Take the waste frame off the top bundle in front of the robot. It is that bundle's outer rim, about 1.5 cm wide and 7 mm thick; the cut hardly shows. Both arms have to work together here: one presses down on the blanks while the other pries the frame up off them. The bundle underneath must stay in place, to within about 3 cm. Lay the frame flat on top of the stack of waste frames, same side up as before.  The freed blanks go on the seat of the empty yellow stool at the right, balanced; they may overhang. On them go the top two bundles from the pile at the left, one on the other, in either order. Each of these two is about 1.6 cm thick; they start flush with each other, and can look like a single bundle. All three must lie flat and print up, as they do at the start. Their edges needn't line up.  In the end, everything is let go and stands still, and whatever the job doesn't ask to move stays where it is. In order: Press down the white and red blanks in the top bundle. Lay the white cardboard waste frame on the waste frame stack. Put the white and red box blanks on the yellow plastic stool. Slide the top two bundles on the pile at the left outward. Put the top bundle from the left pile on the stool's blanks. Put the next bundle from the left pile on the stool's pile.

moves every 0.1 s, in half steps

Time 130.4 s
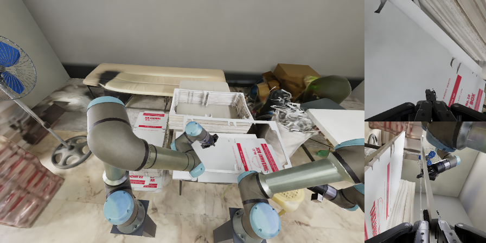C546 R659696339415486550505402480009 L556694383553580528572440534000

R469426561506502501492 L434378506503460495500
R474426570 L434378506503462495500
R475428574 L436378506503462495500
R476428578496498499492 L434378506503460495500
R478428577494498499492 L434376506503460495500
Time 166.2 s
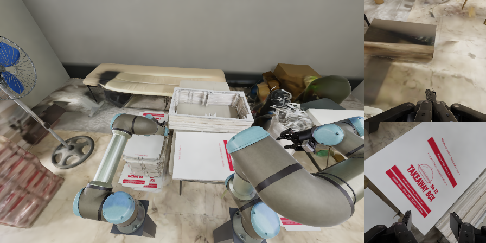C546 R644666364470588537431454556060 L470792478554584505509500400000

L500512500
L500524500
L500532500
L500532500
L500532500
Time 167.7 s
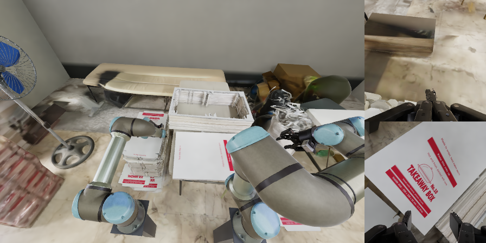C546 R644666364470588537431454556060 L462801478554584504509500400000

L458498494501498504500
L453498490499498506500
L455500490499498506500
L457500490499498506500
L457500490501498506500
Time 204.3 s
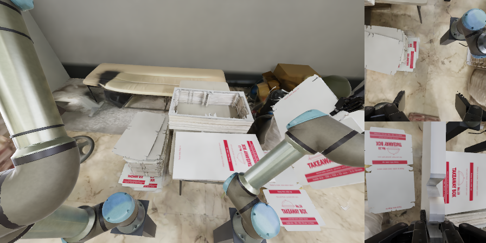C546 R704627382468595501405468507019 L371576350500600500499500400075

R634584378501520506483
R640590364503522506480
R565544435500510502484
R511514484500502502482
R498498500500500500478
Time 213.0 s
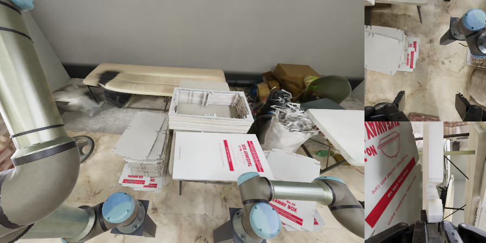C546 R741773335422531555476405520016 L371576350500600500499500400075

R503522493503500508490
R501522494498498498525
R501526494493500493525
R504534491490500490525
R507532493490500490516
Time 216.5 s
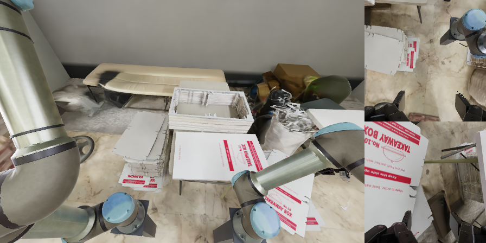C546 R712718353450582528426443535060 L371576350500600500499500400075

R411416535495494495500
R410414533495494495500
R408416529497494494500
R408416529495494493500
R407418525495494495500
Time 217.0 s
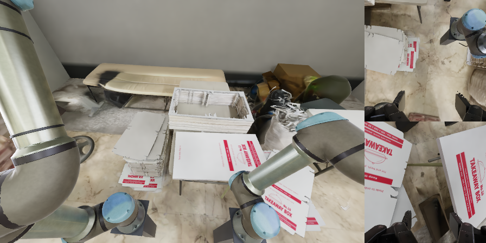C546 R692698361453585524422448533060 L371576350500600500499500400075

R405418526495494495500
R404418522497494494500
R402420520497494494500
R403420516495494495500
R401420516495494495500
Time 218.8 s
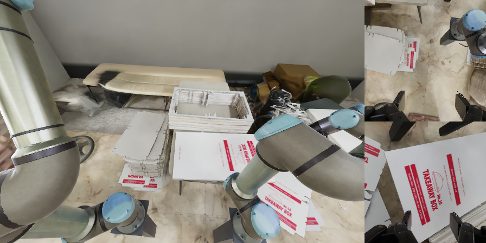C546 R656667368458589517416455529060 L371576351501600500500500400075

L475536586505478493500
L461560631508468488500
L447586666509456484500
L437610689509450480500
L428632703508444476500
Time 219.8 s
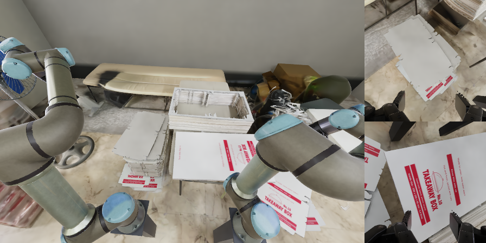C546 R656667368458589517416455529060 L342634427526594523572497430075

L431698623502446467500
L441688600500450467500
L451668576501456471500
L464642556500464476500
L474606535501474482500
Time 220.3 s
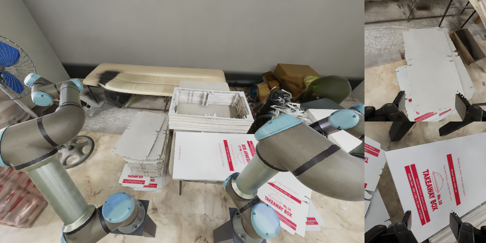C546 R656667368458589517416455529060 L330672447536587535589480459075

L486566521500484488500
L493532507499494496500
L498512502
L500504500
hold
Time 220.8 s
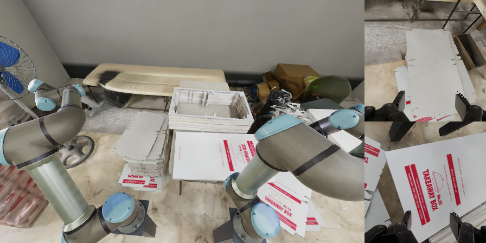C546 R656667368458589517416455529060 L329678448537585536590477463075

hold
L499512504500498498500
L494536509499492492500
L485574519499482486500
L478614522498472478500
L476650523497466472500
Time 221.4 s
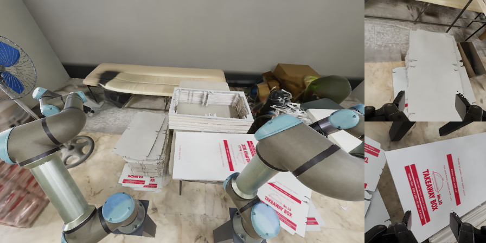C546 R656667368458589517416455529060 L326692452540582540591468474075

L477678517496460466500
L481698506495456460500
L488710492494454456500
L498714476493454452500
L508714458493454450500
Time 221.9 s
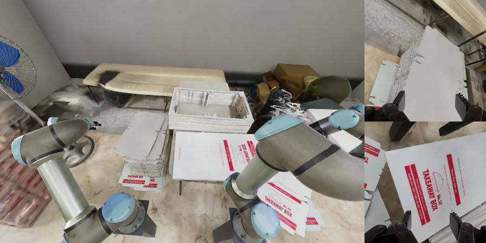C546 R656667368458589517416455529060 L323737451549569553579439506075

L520706441491456449500
L532692429491460451500
L541672423491464453500
L548648418492468455500
L549622422492472459500
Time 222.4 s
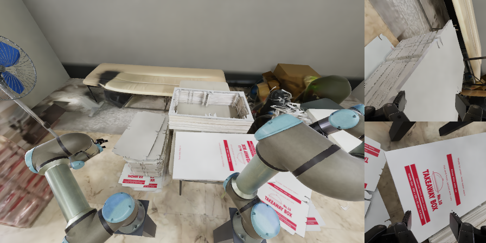C546 R656667368458589517416455529060 L331777436555553564546416530075

L546596428494478467500
L536570444495484474500
L524542463497490484500
L509518484499496492500
L501506496
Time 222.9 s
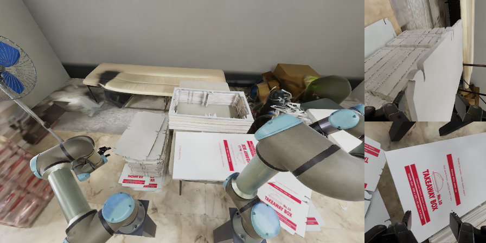C546 R656667368458589517416455529060 L338789426556547568530412536075

hold
hold
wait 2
L502512502
L505522505
L508530509
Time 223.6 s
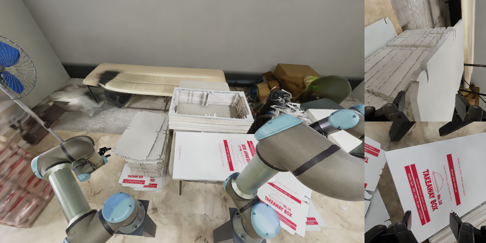C546 R656667368458589517416455529060 L338791427556547568530412536075

L510530510
L508532509
L508532509
L508532509
L510532510
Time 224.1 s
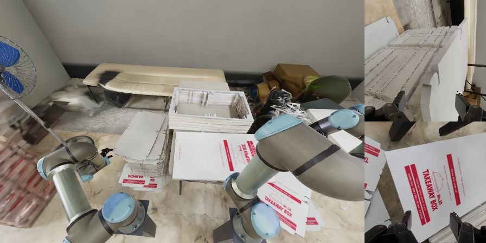C546 R656667368458589517416455529060 L339798428556547568530412536075

L508524509
L513516514500500500483
L516508519500500500483
L521508527500500500483
L521508527
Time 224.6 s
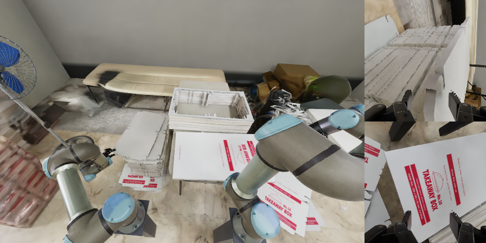C546 R656667368458589517416455529060 L342801432556547568529412536057

L520506523
L520506523
L520506523
L521508527
L521508527
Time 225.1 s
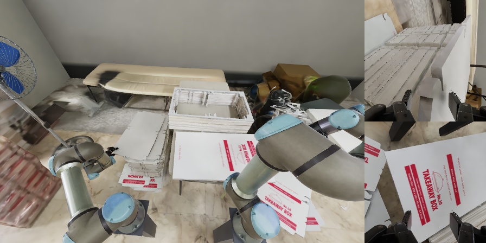C546 R656667368458589517416455529060 L347803437556547568529412536057

L519508523
L513504514498500500460
L505502505500500500460
L502500502500500500460
L500496502502500500460
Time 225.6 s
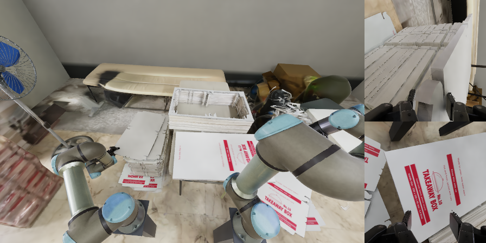C546 R656667368458589517416455529060 L349804439556547568529412537045

L500496502500500500460
L500496502500500500460
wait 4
L500474502
L500452502
L502408500504502499490
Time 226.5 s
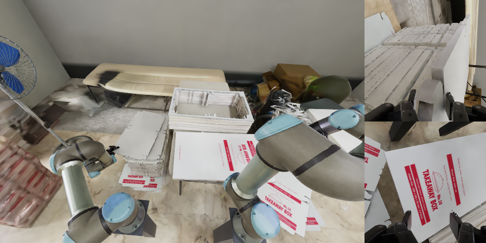C546 R656667368458589517416455529060 L349799439556547568529412537043

L502384500506500497460
L504364497508500497460
L499366496505498495462
L499368492506500497466
L498368490503498495470
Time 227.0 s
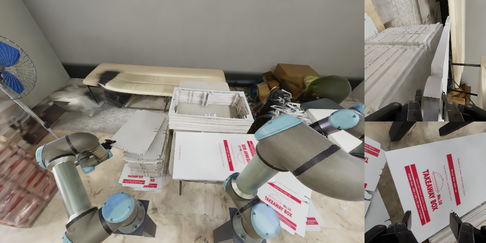C546 R656667368458589517416455529060 L350770439558542570527409533026

L502368487506498497473
L502366487505498495475
L504368487504498499477
L503368485498496500480
L505370481491496508482
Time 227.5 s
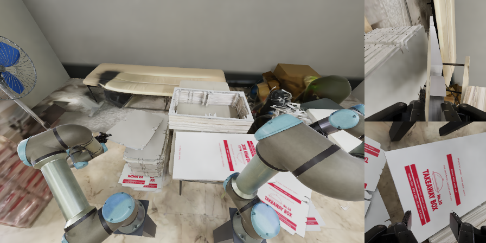C546 R656667368458589517416455529060 L351740436557541571525409533016

L507370480484496511483
L509370480481496516484
L510370478479496516484
L511372473479496516490
L513372471479494516490
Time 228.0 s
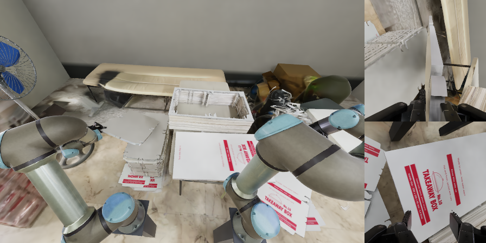C546 R656667368458589517416455529060 L353711431549558565534419547016

L513374469477492517490
L515374469477492519490
L516376465475492519490
L517378462475492517490
L518378456471488518490
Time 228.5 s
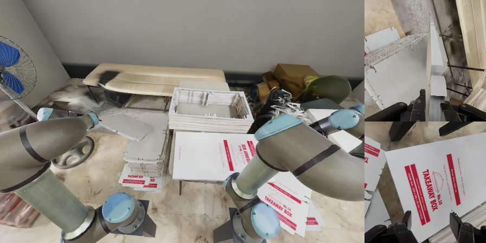C546 R656667368458589517416455529060 L357684423536576554541435564016

L520378454471486518490
L525382447469484520490
L526386444467484520490
L529392438463490521490
L530398433461496521490
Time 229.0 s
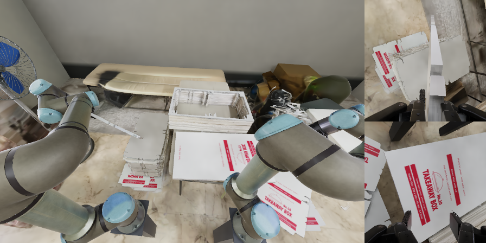C546 R656667368458589517416455529060 L363658410518592534541462583017

L533416427461500519490
L535430426461500519490
L528430440463500519490
L520418456465500519490
L506418479476500515490
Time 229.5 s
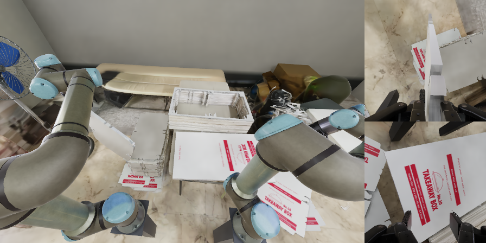C546 R656667368458589517416455529060 L370641396504600505545494589017

L501426492484500511490
L497456505493500505490
L499478506496500503480
L499498504500500500480
L501496504502500502481
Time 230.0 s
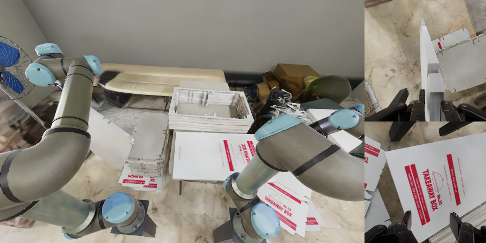C546 R656667368458589517416455529060 L370634395500600499545501589017

L500496502502500502483
L498498500500500500483
L497500496500500500483
hold
hold
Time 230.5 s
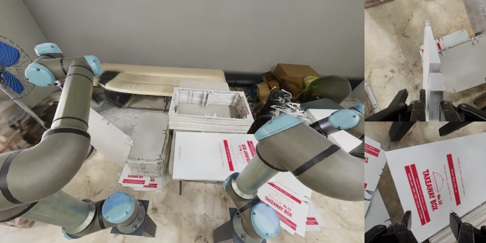C546 R656667368458589517416455529060 L370633395500600500545500589016

hold
hold
hold
hold
hold
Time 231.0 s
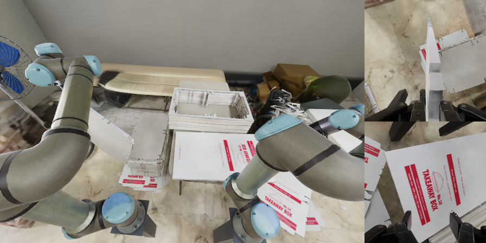C546 R656667368458589517416455529060 L370633396500600500545500589016

hold
hold
hold
hold
hold
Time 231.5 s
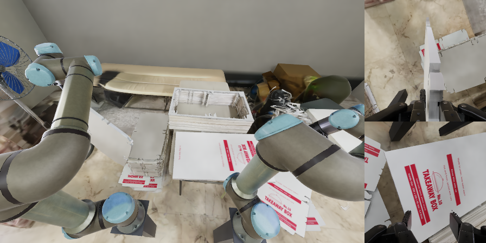C546 R656667368458589517416455529060 L370633395500600500545500589016

hold
hold
hold
hold
L500500500500512500490
L500500500500526500490
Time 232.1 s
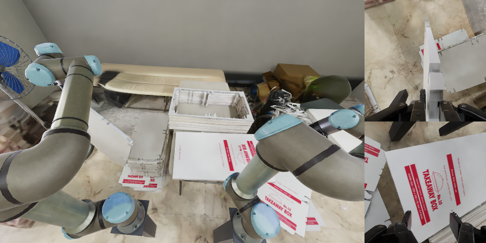C546 R656667368458589517416455529060 L370633395500600500549500587016

L500500500500552500490
L500500500500566500490
L500500500500586500490
L500500502500594500490
L500500502500600500490
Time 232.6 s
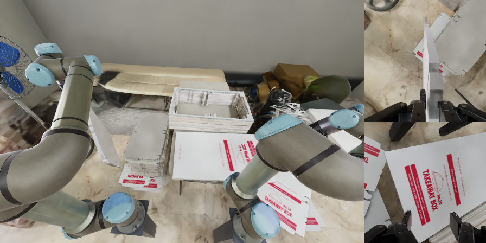C546 R656667368458589517416455529060 L370633395500600500590500544016

L500500500500600500490
L498500500500600500490
L498500500500600500490
L498500500500600500490
L500500500500600500490
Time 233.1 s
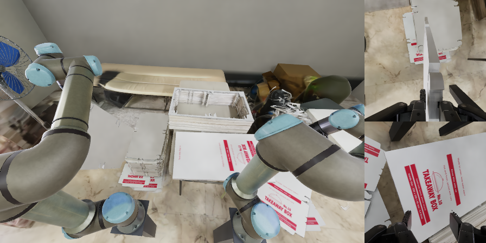C546 R656667368458589517416455529060 L370633395500600500594499467016

L500500500500592502490
L500502500500582500490
L506466468500564500490
L512432435500554500490
L515404408500546500490
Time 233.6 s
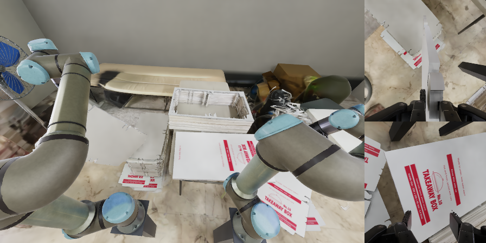C546 R656667368458589517416455529060 L372626388500600500562500421016

L515406408500546500490
L515406408500544500490
L517406407502544500490
L515406408500546500490
L517406407500546500490
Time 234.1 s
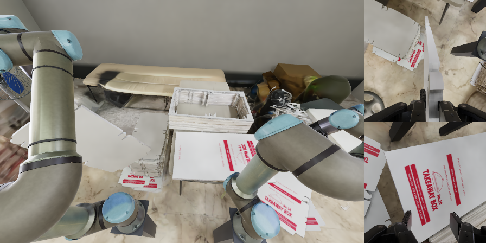C546 R656667368458589517416455529060 L375605367500600500529500404016

L518406409500546500490
L517406407500546500490
L513424426500538500490
L509440441500528500490
L505470471500514500490
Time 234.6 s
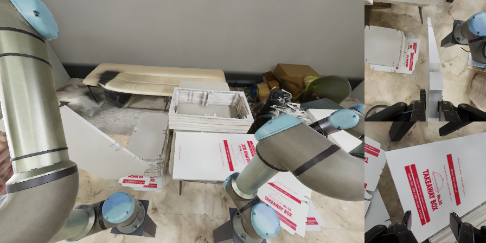C546 R656667368458589517416455529060 L379588351500600500500500400016

L502486487
hold
hold
hold
hold
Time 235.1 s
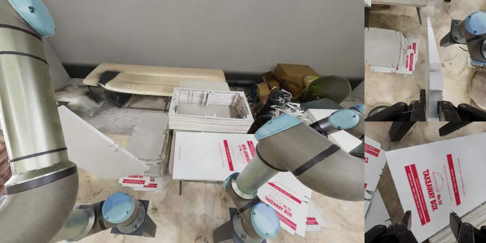C546 R656667368458589517416455529060 L379587350500600500499500400016

R496500509500498498500
R482502536503492495500
R459504577508484490500
R432506618516476485500
R399506647521470482500
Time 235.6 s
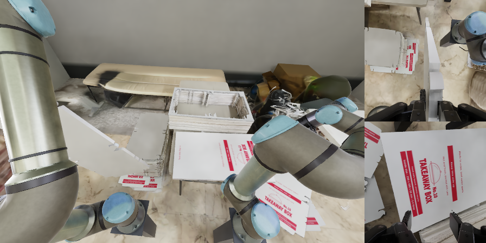C546 R647667383463591518410460517060 L379587350500600500499500400016

R364504666525464483500
R326498671530460484500
R293490667532456488500
R265484647535454490500
R250480624533454494500
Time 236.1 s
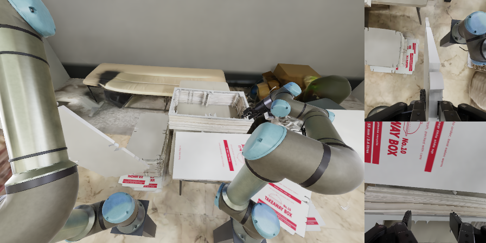C546 R604665419465589529407471478060 L379587350500600500499500400016

R247478594534456496500
R260476565531460500500
R287478537525466503500
R333482519517474505500
R394488508511484502500
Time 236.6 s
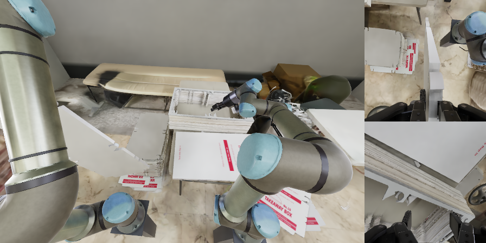C546 R557661431456582536417478448060 L379587350500600500499500400016

R454496502504494501500
R490500500
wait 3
R486498501502498500500
R443492498506490501500
R379484494513480504500
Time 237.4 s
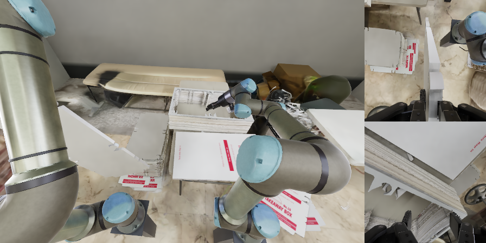C546 R547659431454581536420480443060 L379587350500600500499500400016

R314478482520470507500
R261470461524462510500
R222462429527454513500
R199454391528448517500
R303470416519464513500
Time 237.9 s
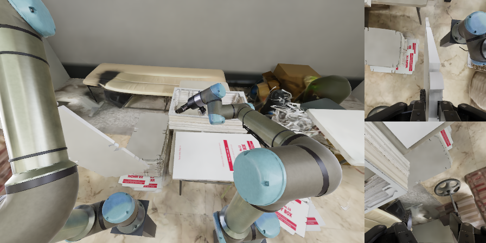C546 R492651417435569533445487418060 L379587350500600500499500400016

R303468390517464515500
R288462352519458517500
R310466364515462516500
R334468352515464516500
R340464328513462518500
